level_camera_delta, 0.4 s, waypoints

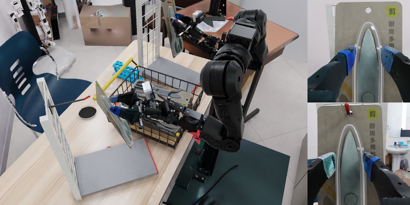R 91 615 1122, -76 -37 54, 57 3 82, 35. L -126 599 569, -92 -36 -18, -19 -1 98, 33. Camera 965, 0 72 69, 100 0 0

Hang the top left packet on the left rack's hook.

R458505527511499514479 L496503491500499500480
